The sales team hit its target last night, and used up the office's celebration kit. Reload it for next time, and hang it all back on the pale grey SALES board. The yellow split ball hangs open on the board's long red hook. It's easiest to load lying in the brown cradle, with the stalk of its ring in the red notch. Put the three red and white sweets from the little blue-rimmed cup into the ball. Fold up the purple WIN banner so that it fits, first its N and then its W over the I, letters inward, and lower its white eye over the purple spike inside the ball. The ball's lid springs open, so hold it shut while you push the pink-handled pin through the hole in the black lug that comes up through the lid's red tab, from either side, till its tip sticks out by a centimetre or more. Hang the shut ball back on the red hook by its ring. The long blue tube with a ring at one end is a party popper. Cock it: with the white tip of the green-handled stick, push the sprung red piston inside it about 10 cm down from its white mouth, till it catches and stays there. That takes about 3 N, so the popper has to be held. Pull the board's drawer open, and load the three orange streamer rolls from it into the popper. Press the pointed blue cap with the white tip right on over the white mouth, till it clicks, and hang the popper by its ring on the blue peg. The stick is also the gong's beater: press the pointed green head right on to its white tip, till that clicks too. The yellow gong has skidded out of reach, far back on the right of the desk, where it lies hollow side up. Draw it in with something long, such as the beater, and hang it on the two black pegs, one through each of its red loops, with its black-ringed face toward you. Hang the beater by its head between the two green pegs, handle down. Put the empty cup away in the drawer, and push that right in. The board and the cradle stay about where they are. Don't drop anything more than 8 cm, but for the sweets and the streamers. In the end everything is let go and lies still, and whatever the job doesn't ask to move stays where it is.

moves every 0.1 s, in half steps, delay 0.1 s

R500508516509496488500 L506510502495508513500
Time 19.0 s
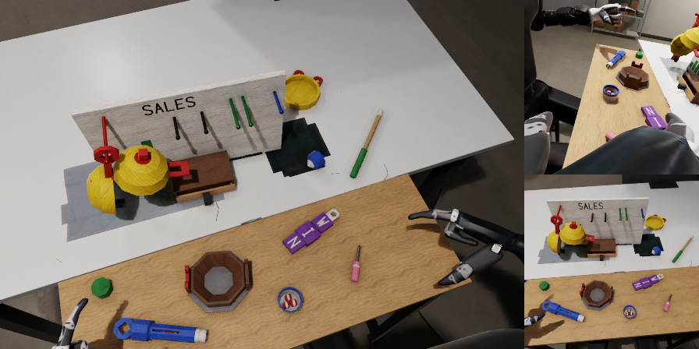C560 R567674312407524472467483593098e638677248 L441673279562505579430458558098e446698174

R502516532519494474500 L509524504487516526500
R502516540523492469492 L509528506483520533492
R502514540525492469492 L508526508485520533492
R502514542525492469493 L510524509485520533493
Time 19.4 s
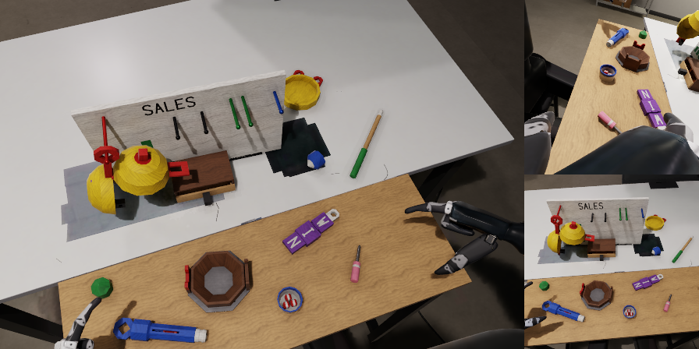C560 R568678318413542473461477589093e639675253 L443677279567521571443453567093e440695174

R500514541525490469500 L510526509485518533500
R500514541525490469495 L508526508485516533495
R502512542525492469500e500472541 L509528506485516535500
R502512540523492469494e498474539 L507526506483516535494
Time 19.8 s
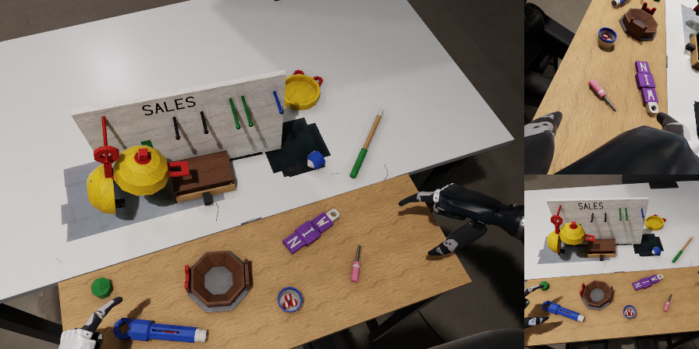C560 R568682326426563477450472582085e638671261 L445683281568543560463450578085e430690176

R503512542525492467500 L506526508483514535495
R501512544525492469495 L506524510485512535494
R500512541524492471500 L506524508485510535500
R500512541525492469495 L506526508485508535494
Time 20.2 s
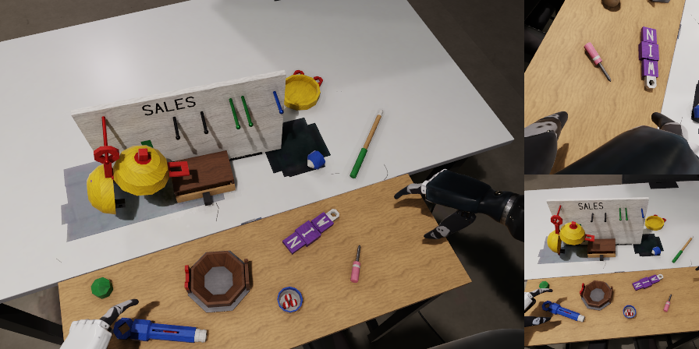C560 R569686334443581485440472575077e637668268 L447689282560565547482453587077e423686180

R500512541525492469500 L506526508485508535500
R498512541524492471494 L508524508485508535494
R497512543524492471500 L506522508485506535500
R494512540524490471495 L508522510485502535494
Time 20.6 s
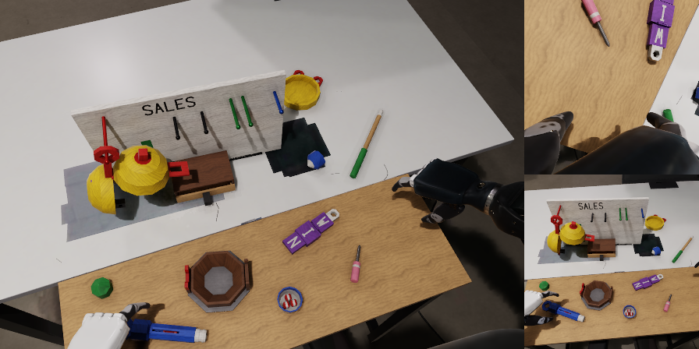C560 R570689341461592496431474568070e635666273 L448695282545581537495460592069e418683185

R494512540524490473500 L508522510487500536495e511524554
R494514540524492473494 L510520511487502536493e524536558
R494516540524492471495e489482526 L515520514488500530495
R492516539524490473494e491478527 L515508512494500515500
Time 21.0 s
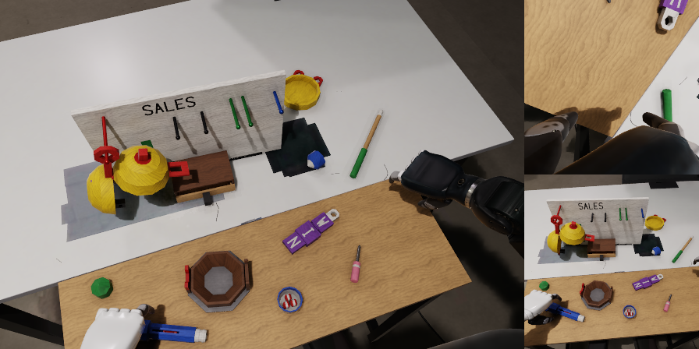C560 R570694350484598512422480559062e631666279 L448703283518595525506474596060e418686195

R500512541524492471500 L512496509e524524519
R503510542525492469495 L500496506e529526508
R496514538524490471500 L501498504
R492510523512494485500
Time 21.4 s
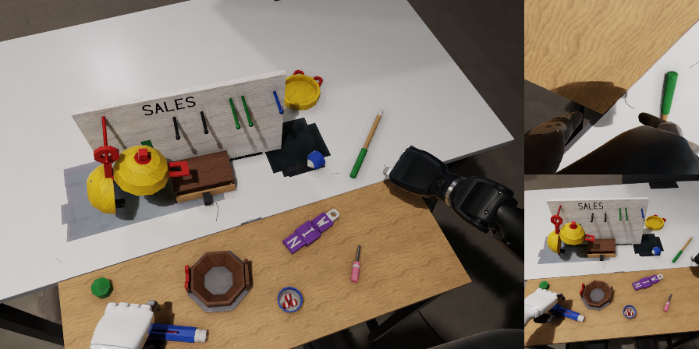C560 R571697358504596528415488552054e629663283 L450702284514596524508475597059e422690200

R491510518512496487500e494484517
R498508524515494481500e495480519 Le516514502
R502508525515494481500 Le518514501
R503498519511498490500
